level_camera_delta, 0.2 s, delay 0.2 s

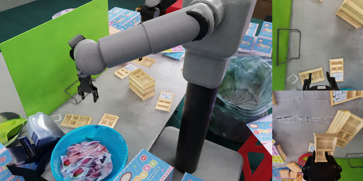R 30 699 1128, -14 98 10, -54 0 -84, 33. L -223 747 847, 0 100 0, 93 0 -37, 54. Camera 849, 0 64 77, 100 1 0

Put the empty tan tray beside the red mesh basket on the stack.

R500496446499522500489 L457526466499487500501
